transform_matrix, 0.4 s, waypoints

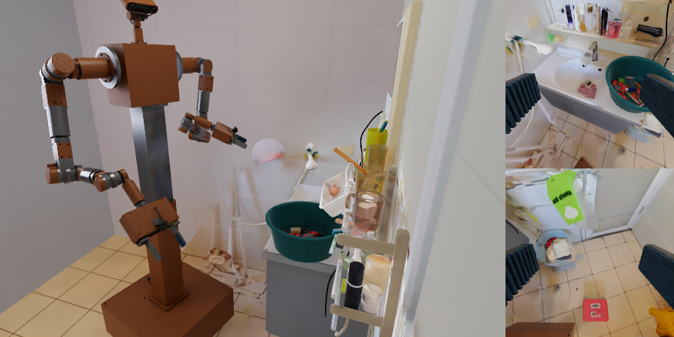R 593 -392 272, 73 -1 -68, 1 -100 2, 88. L 385 257 437, 68 56 -47, 63 -78 -1, 88. Base. Camera 1272 -892 833, -55 76 -34, 81 59 0
right matrix: 0.681 0.010 0.732 0.593 0.024 -1.000 -0.009 -0.392 0.732 0.024 -0.681 0.272; gripper: 0.088
left matrix: 0.372 0.627 0.685 0.385 0.291 -0.779 0.555 0.257 0.882 -0.007 -0.472 0.437; gripper: 0.088
base: 0.000 0.000 0.000

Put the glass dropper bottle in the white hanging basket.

right matrix: 0.681 0.009 0.733 0.593 0.024 -1.000 -0.009 -0.392 0.732 0.023 -0.681 0.272
left matrix: 0.371 0.625 0.686 0.385 0.290 -0.780 0.554 0.257 0.882 -0.006 -0.471 0.437
base: 0.018 0.007 -0.039
